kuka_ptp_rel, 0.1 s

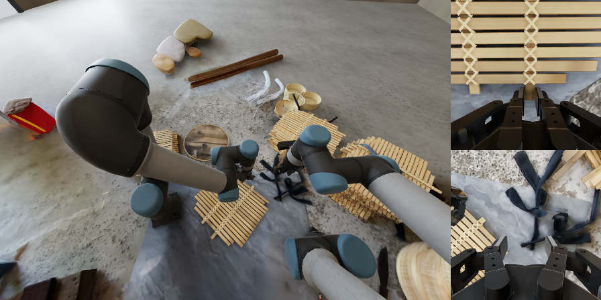R joints -223 -111 133 -112 -90 -4, 257 -157 174, 0 0 -100, 37 -93 0, 51. L joints -194 -80 131 -142 -90 137, 260 20 37, 0 0 -100, 48 88 0, 14. Camera -58 41 792, 52 13 -84, 23 -97 -1

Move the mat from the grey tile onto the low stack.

R: GRIP(51.1)
L: PTP_REL {A1 2.16, A2 -1.54, A3 -0.88, A4 2.59, A5 0.03, A6 -0.37}
L: GRIP(0.0)
